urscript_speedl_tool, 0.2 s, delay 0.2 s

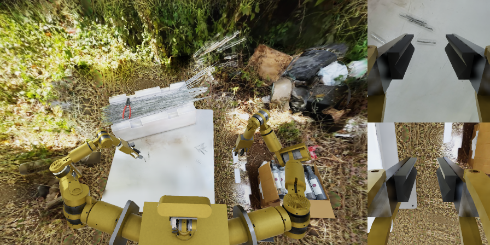R 352 1263 566, 0 100 0, 100 0 -3, 25. L -330 1362 606, 41 91 6, 52 -17 -84, 39. Camera 1462, -1 84 54, 100 1 0

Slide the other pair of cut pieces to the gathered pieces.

speedl(in_tool([0.000, 0.000, 0.000, 0.00, 0.00, 0.00]), a=5) # right
rq_move(182) # right
speedl(in_tool([-0.154, -0.029, -0.162, 0.32, -0.36, -1.13]), a=5) # left
rq_move(143) # left
